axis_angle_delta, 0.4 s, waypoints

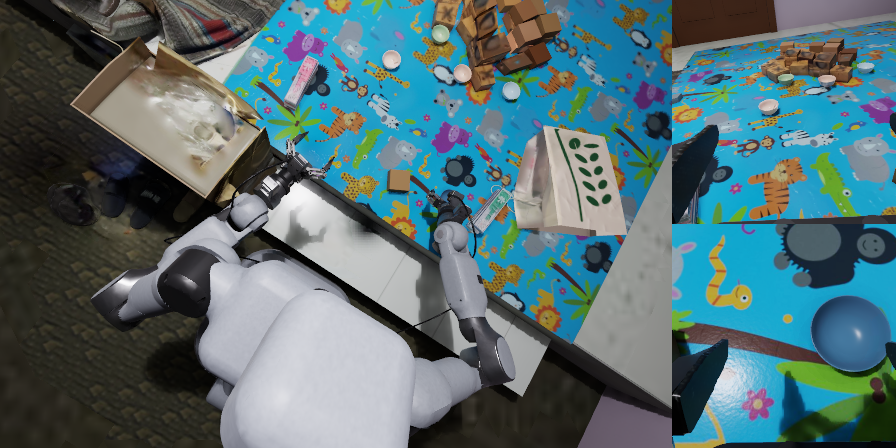R 602 -255 102, 62 4 -79, 7 -100 1, 100. L 427 208 347, 96 -16 -22, -17 -98 -4, 100. Camera 125 89 1253, 14 -5 -99, 54 -84 11

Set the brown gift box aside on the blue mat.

right position: -4.9 15.0 -1.9; rotation: 0.00 0.01 1.00 24.1; gripper: 10.0
